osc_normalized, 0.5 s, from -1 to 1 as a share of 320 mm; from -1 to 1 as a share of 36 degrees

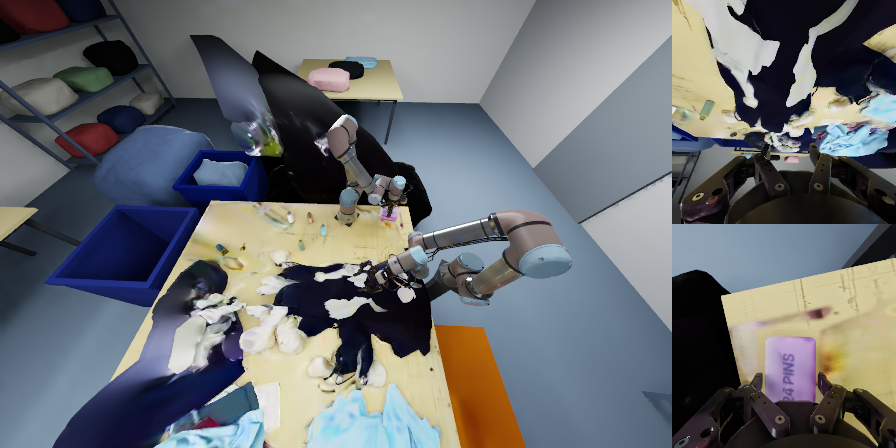R -189 -148 41, 0 0 -100, 93 36 0, 87. L 463 -25 273, 67 -54 -51, 63 78 1, 66. Camera 751 66 1152, -46 -34 -82, -59 80 0

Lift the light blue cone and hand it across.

[0.000, 0.001, 0.053, 0.000, 0.000, 0.000, -1.00, 0.000, 0.000, 0.000, 0.000, 0.000, 0.000, -0.51]
